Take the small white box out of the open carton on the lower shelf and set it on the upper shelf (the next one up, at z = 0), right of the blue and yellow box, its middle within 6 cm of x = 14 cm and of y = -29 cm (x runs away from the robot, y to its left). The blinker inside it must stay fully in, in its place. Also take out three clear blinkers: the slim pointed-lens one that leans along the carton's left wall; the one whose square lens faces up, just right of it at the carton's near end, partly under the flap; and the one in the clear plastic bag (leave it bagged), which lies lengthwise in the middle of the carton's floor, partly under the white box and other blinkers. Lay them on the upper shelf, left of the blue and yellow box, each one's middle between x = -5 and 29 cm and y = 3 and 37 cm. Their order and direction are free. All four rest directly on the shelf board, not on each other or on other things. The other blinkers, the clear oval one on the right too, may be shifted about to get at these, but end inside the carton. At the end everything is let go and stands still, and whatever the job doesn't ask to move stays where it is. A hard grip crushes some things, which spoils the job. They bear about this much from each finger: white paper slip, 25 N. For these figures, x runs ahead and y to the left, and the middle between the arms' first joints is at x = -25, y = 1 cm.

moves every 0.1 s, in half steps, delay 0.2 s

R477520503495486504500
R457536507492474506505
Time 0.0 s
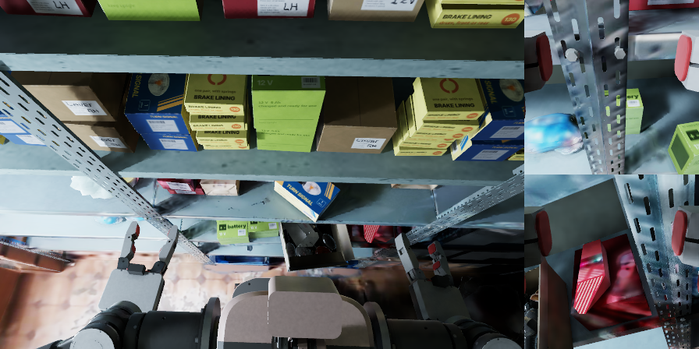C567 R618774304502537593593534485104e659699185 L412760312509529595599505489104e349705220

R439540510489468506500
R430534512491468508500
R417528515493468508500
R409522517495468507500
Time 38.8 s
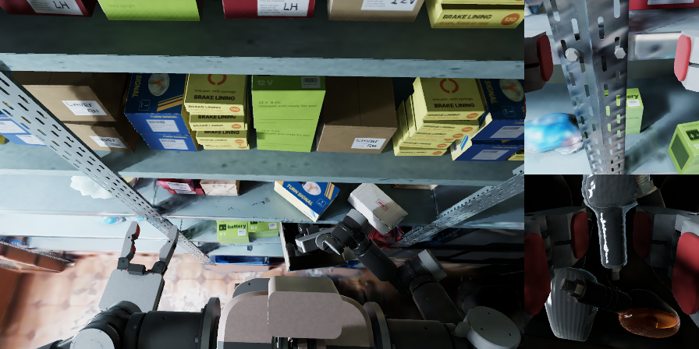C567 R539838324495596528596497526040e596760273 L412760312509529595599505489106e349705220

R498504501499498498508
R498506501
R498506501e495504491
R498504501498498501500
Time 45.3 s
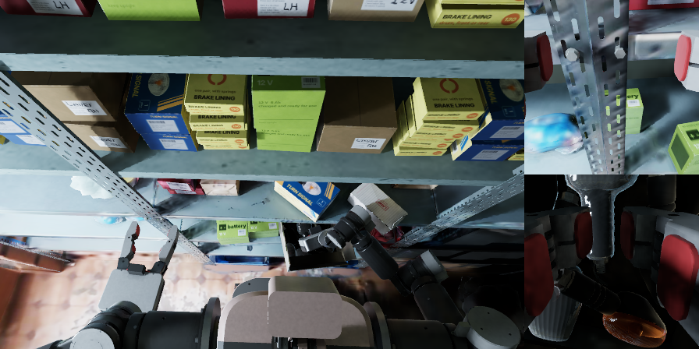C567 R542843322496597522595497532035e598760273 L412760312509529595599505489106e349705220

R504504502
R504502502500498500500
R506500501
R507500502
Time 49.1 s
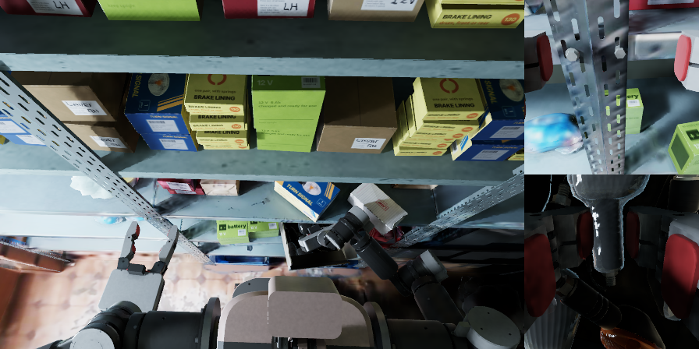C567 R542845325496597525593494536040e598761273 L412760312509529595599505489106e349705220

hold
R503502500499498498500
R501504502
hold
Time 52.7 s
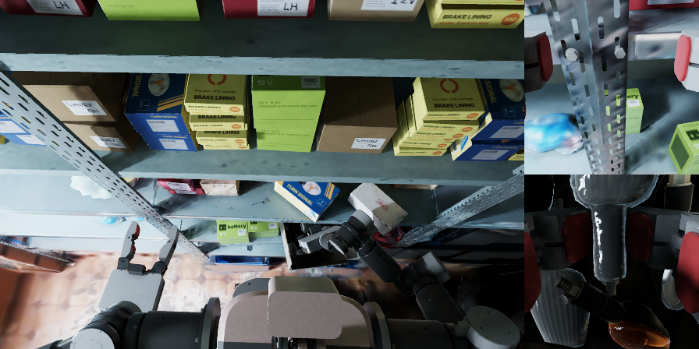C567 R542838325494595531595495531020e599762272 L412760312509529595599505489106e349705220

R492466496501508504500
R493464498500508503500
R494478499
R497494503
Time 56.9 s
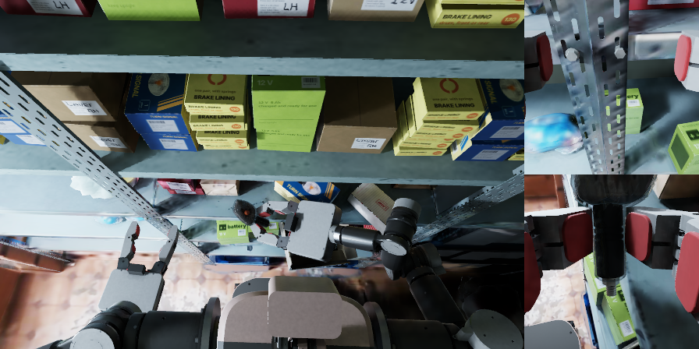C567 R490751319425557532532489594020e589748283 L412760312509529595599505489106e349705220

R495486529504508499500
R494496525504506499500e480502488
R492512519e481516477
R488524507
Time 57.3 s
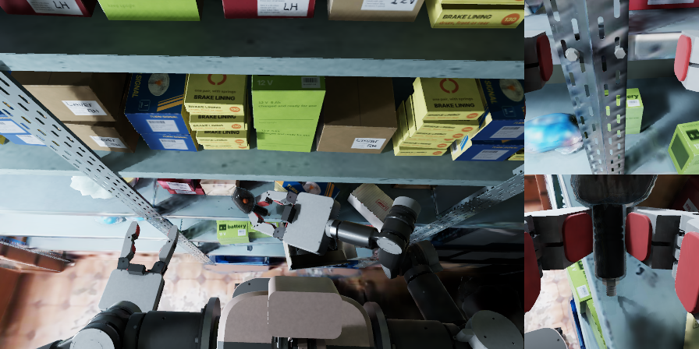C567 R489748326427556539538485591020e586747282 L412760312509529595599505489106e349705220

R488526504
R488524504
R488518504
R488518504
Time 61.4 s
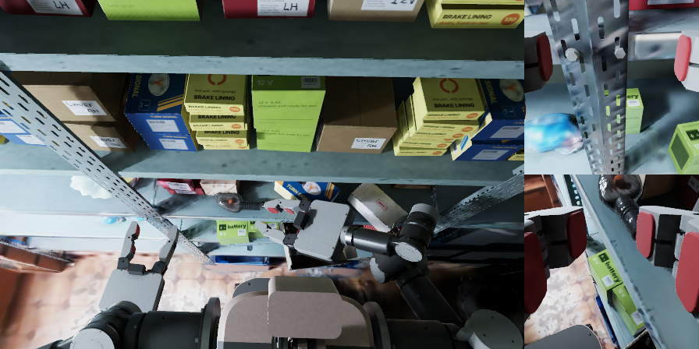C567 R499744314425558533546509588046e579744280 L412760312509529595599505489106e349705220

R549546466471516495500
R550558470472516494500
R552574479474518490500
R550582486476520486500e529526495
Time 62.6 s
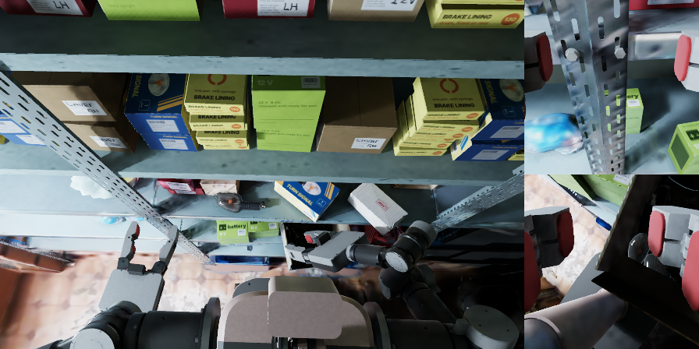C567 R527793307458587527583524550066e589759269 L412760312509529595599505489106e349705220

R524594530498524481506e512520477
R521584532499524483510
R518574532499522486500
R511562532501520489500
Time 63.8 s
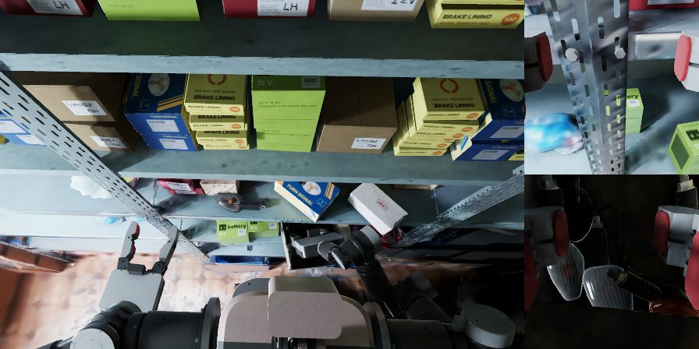C567 R535827322489593536598505518083e589765260 L412760312509529595599505489106e349705220

hold
R500500500500500500505
hold
hold
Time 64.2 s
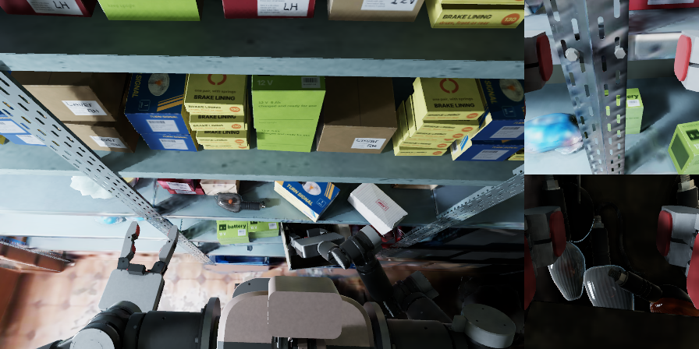C567 R535827322489593536598505518079e589765260 L412760312509529595599505489106e349705220

R500500500500500500507
hold
hold
R500500500500500500508
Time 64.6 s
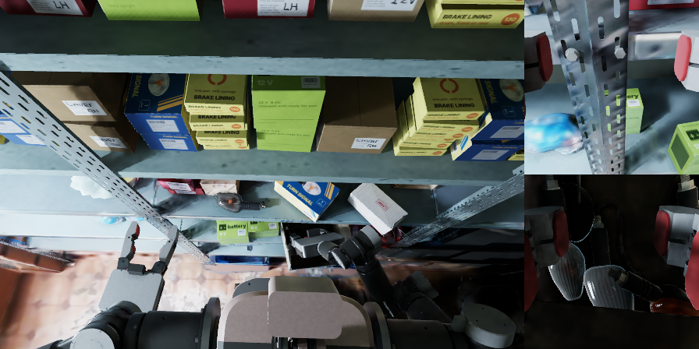C567 R535827322489593536598505518080e589765260 L412760312509529595599505489106e349705220

hold
hold
R500500500500500500507
hold
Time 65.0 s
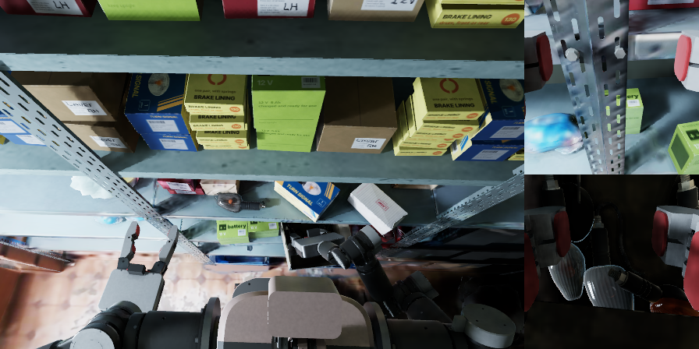C567 R535827322489593536598505518083e589765260 L412760312509529595599505489106e349705220

hold
R500500500500500500507
hold
hold
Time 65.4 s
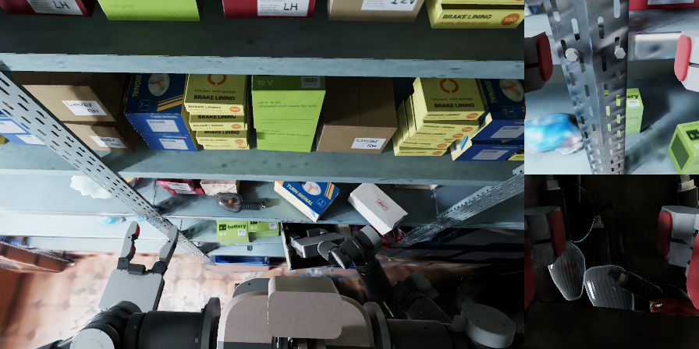C567 R535827322489593536598505518079e589765260 L412760312509529595599505489106e349705220

R500500500500500500506
hold
hold
R500500500500500500508
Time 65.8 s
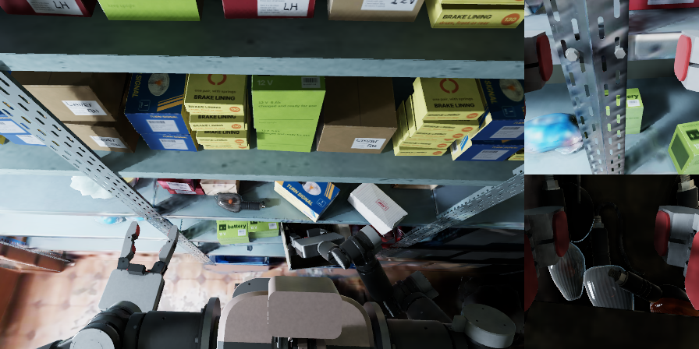C567 R535827322489593536598505518076e589765260 L412760312509529595599505489106e349705220

hold
hold
R500500500500500500506
hold
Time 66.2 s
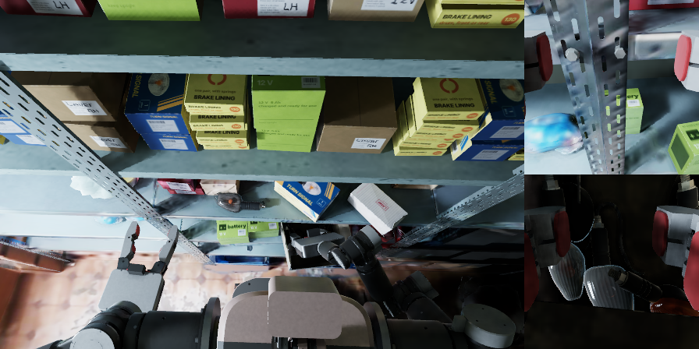C567 R535827322489593536598505518084e589765260 L412760312509529595599505489106e349705220

hold
R500500500500500500506
hold
hold
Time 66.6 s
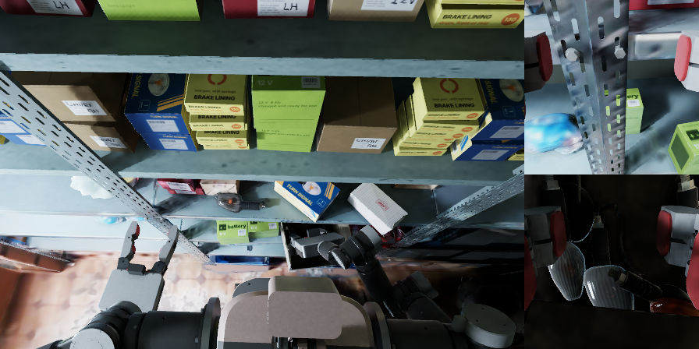C567 R535827322489593536598505518081e589765260 L412760312509529595599505489106e349705220

R500500500500500500505
hold
hold
R500500500500500500506
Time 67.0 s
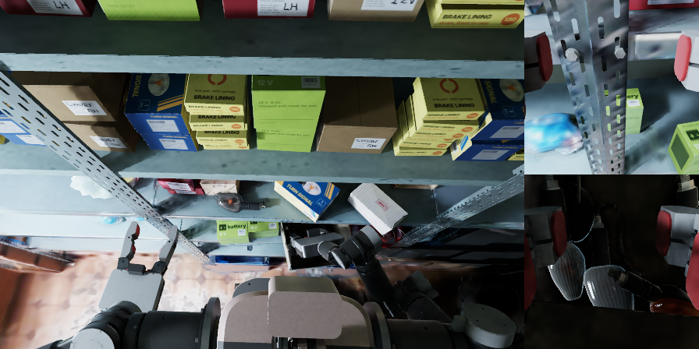C567 R535827322489593536598505518080e589765260 L412760312509529595599505489106e349705220

hold
hold
R500500500500500500505
hold
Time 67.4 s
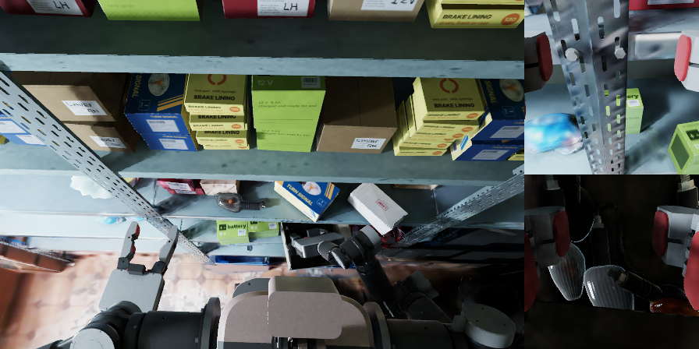C567 R535827322489593536598505518083e589765260 L412760312509529595599505489106e349705220

hold
hold
R500500500500500500505
hold
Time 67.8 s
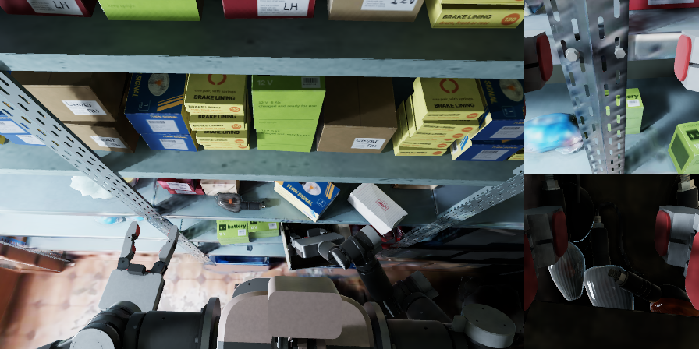C567 R535827322489593536598505518083e589765260 L412760312509529595599505489106e349705220

hold
R500500500500500500505
hold
hold
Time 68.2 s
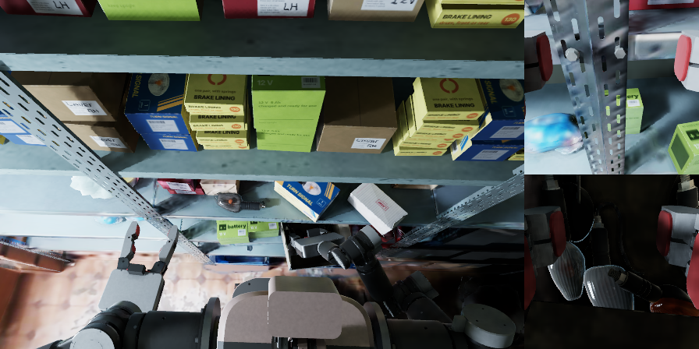C567 R535827322489593536598505518078e589765260 L412760312509529595599505489106e349705220

R502500499499500498506
hold
hold
R500500500500500500507
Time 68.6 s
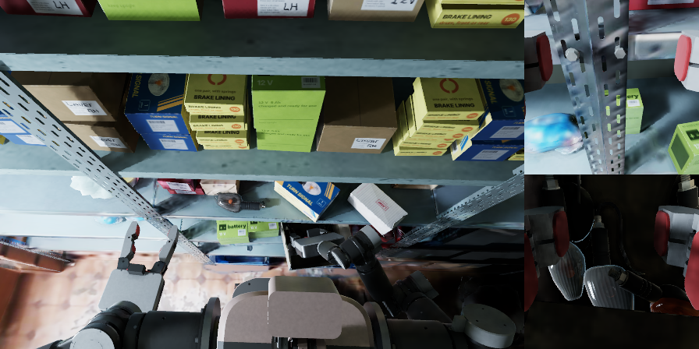C567 R535827322489593536598505518077e589765260 L412760312509529595599505489106e349705220

hold
hold
R500500500500500500507
hold
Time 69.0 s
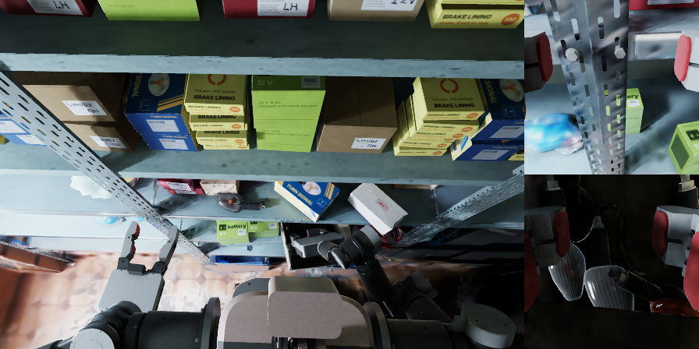C567 R535827322489593536598505518084e589765260 L412760312509529595599505489106e349705220

hold
R500500500500500500507
hold
hold
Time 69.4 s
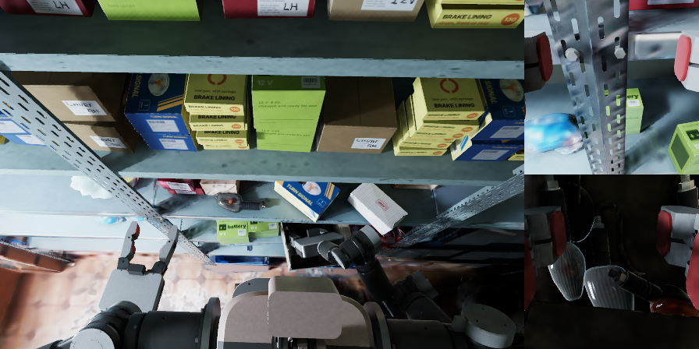C567 R535827322489593536598505518079e589765260 L412760312509529595599505489106e349705220

R500500500500500500508
hold
hold
R500500500500500500507
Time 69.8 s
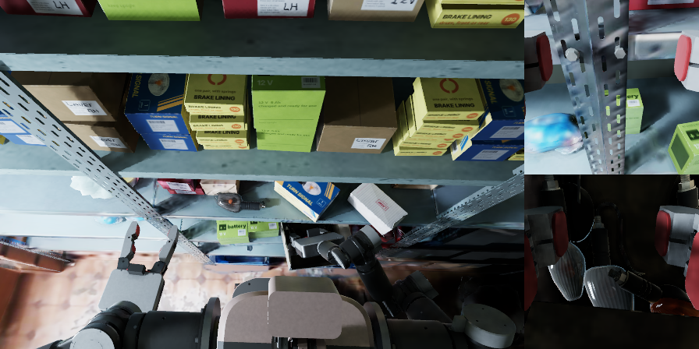C567 R535827322489593536598505518077e589765260 L412760312509529595599505489106e349705220

hold
hold
R500500500500500500506
hold
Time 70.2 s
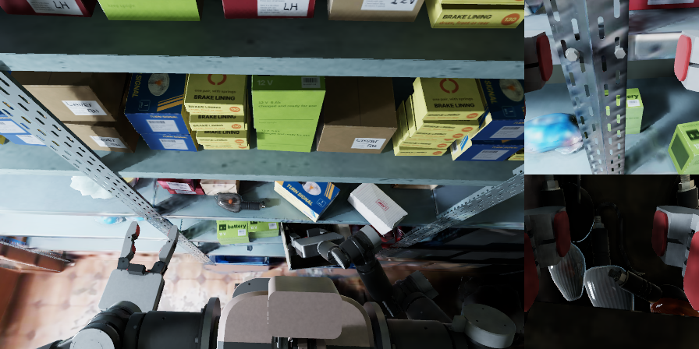C567 R535827322489593536598505518083e589765260 L412760312509529595599505489106e349705220

hold
R500500500500500500506
hold
hold
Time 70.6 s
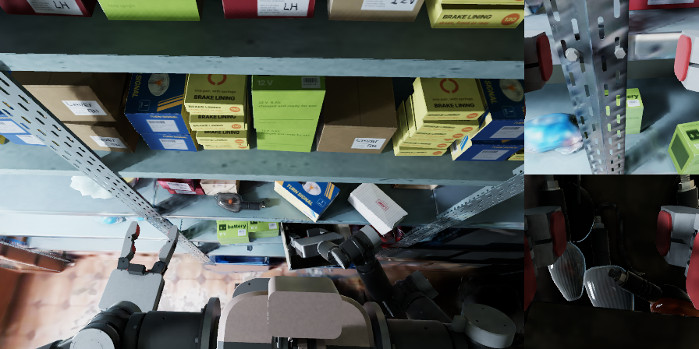C567 R535827322489593536598505518081e589765260 L412760312509529595599505489106e349705220

R500500500500500500506
hold
R500502500500500500491
R500504500498498501495
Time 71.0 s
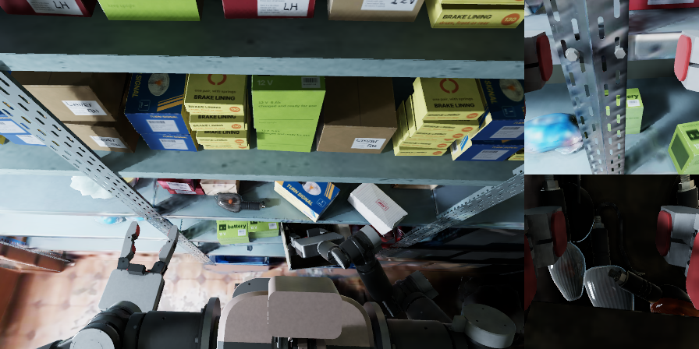C567 R535827322489593536598505518077e589765260 L412760312509529595599505489106e349705220

R499504498498498501510
R500504500
R500504500497498500500
R499506498497498500508
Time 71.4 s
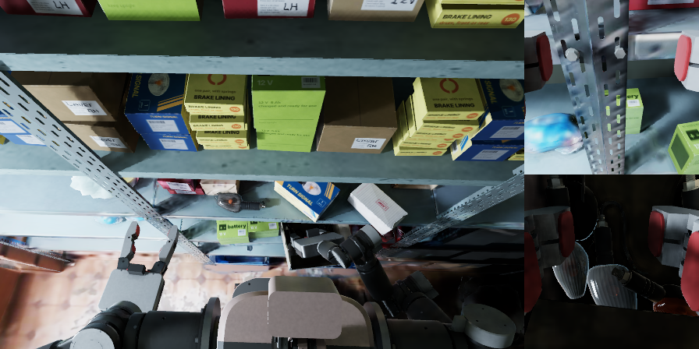C567 R534827321487593535598506519066e589765260 L412760312509529595599505489106e349705220

R500506500
R500504500498500501500
R500504500498498501496
R499504498498498501491
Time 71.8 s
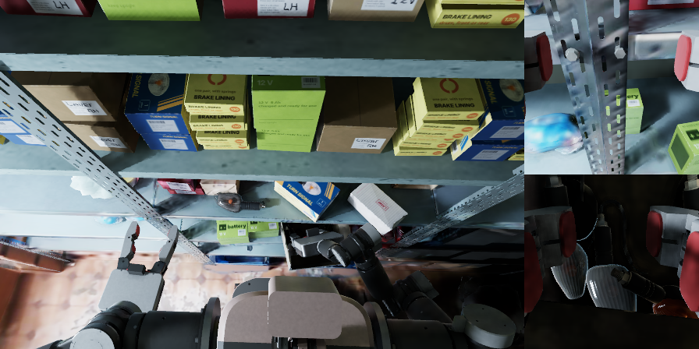C567 R534828321487593534598506520074e590765260 L412760312509529595599505489106e349705220

R500504500
R500504500498498501500
R499504498497498500505
R502506499497498500500
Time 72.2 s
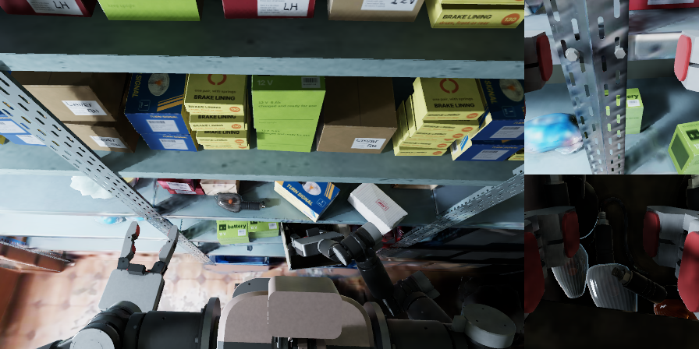C567 R534828321486593533597508521065e590765260 L412760312509529595599505489106e349705220

R499506498
R500504500498500501507
R500504500498498501493
R500504500498498501492
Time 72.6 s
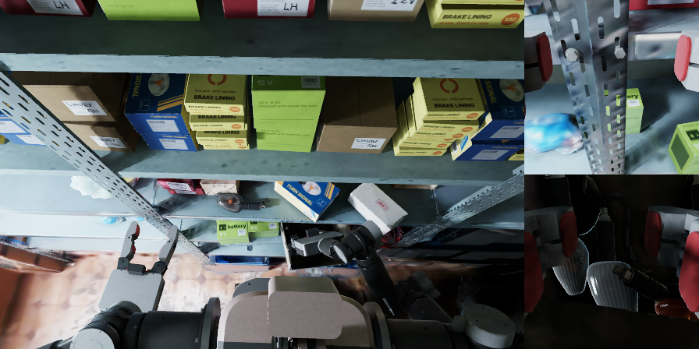C567 R533830321485594531597508522062e591765260 L412760312509529595599505489106e349705220

R499504498498500501507
R499506498497498500500
R500506500
R500504500498498501500
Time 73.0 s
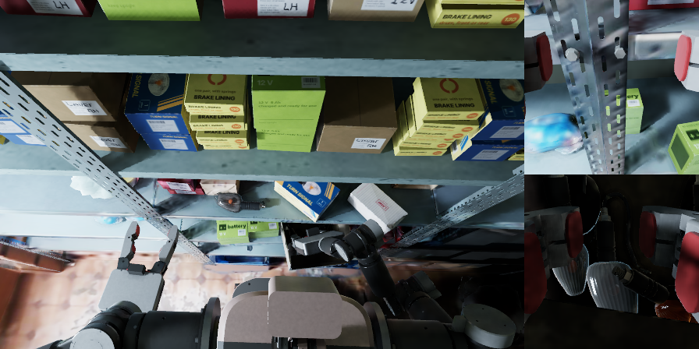C567 R533831320485595529597509523048e591765261 L412760312509529595599505489106e349705220

R499504498498498501508
R502504499
R500504500498500501492
R499504498498498501495
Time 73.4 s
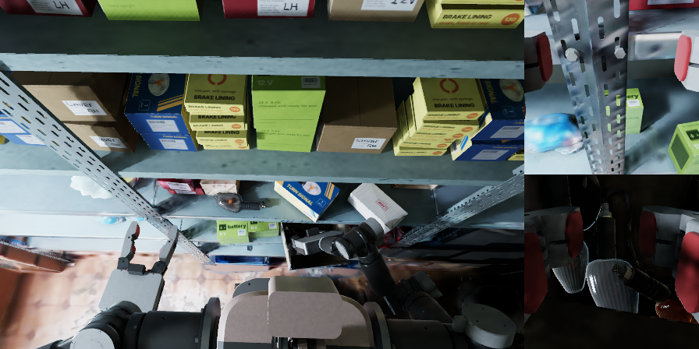C567 R533832320484595528597510524047e591765261 L412760312509529595599505489106e349705220

R499506498497498500513
R500506500
R500504500498498501500
R499504498497498503508
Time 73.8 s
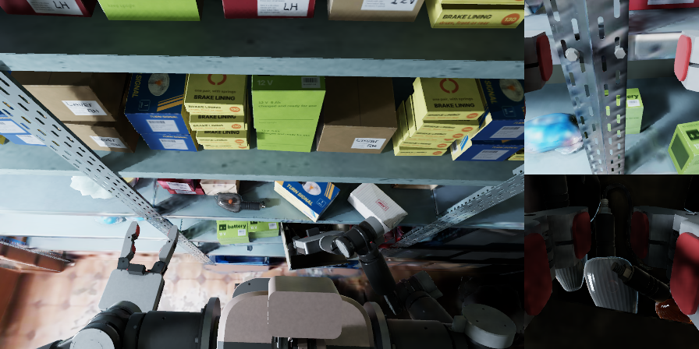C567 R534833320484595526597510524036e592765261 L412760312509529595599505489106e349705220

R500504500
R502504499
R500504500
R499506498498498501500
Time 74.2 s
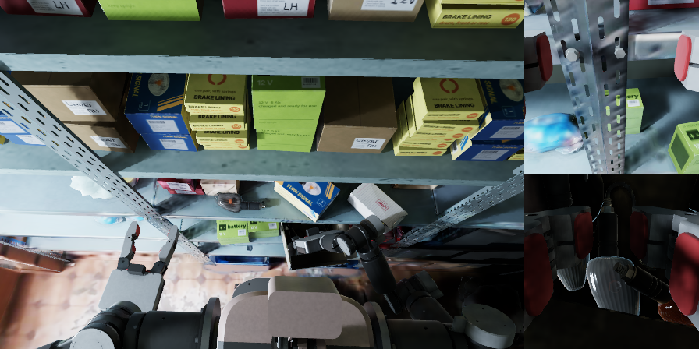C567 R533833320482595525596512525040e592765261 L412760312509529595599505489106e349705220

R499506498497498500494
R500504500
R499504498498498501509
R500506497
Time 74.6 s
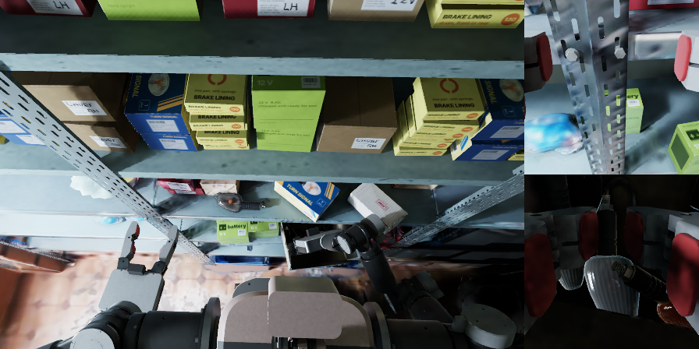C567 R533835319482596523596512526040e593765262 L412760312509529595599505489106e349705220

R502506499
hold
R500504500497498500507
R500504500
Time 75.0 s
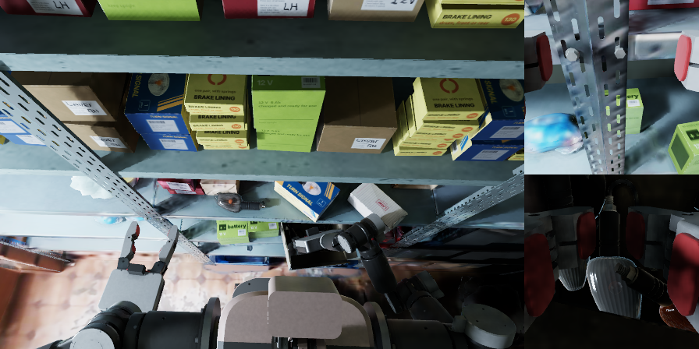C567 R533835319481596522596513527040e593765262 L412760312509529595599505489106e349705220

R500504500
R499506498500500500506
R499504498498500501507
R500504500
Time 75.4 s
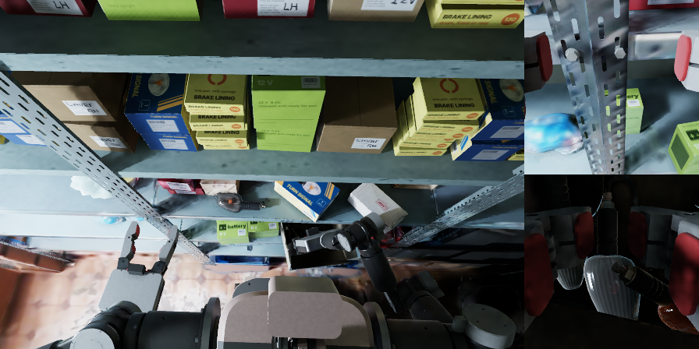C567 R533836319481596522595513527040e593765262 L412760312509529595599505489106e349705220

R500506500
R499504498500498500511
R500504497
R500504500
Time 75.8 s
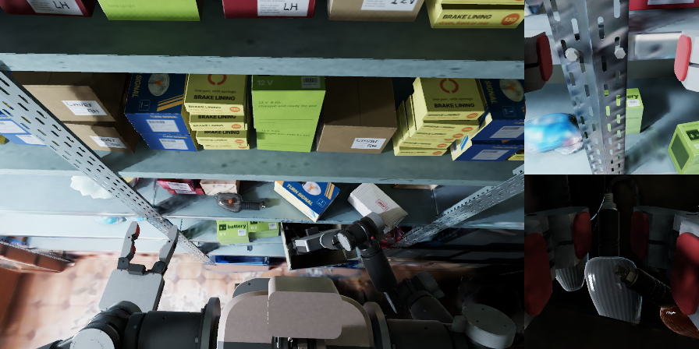C567 R532837319480596521595514527040e593765262 L412760312509529595599505489106e349705220

R500504500
R499506498497500500511
R499506498
R500504500
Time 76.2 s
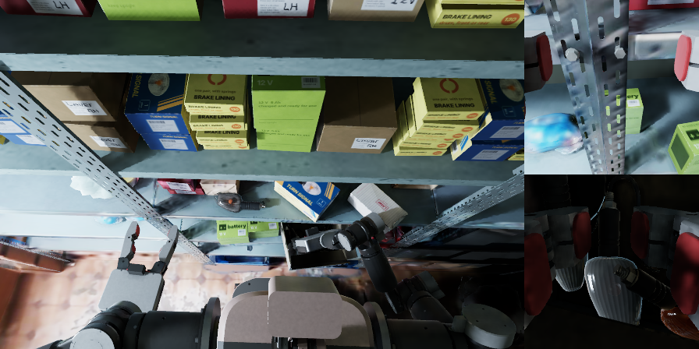C567 R533838318481596520595514527039e593765262 L412760312509529595599505489106e349705220

R500504500500498500506
R502504499500498500505
R502504499
R499504498
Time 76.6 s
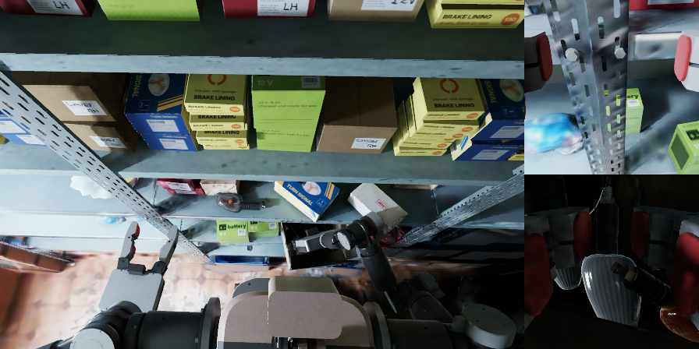C567 R533839319480596519595514528035e593765262 L412760312509529595599505489106e349705220

R500506500498500501508
R500506500
R500504500
R500504500
